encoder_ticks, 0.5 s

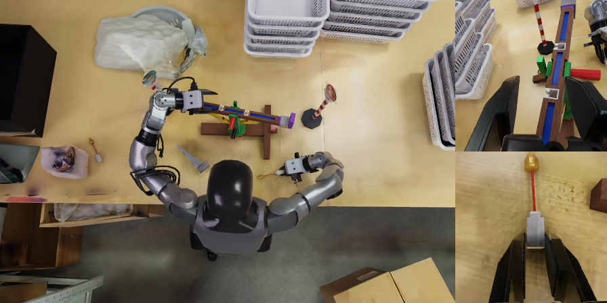R joints -68 -62 121 43 52 -63 50, 186 -178 11, -21 68 -70, 96 30 1, 15. L joints -80 68 -32 11 -48 24 -71, 334 88 297, 22 -90 -39, -96 -11 -27, 41. Camera -48 9 1340, 21 2 -98, 10 -100 0
1273,1346,3428,2532,2635,1327,2615,15,1143,2823,1688,2168,1498,2323,1241,41

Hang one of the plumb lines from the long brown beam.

1240,1310,3437,2482,2620,1347,2608,0,1143,2823,1688,2168,1498,2323,1241,42
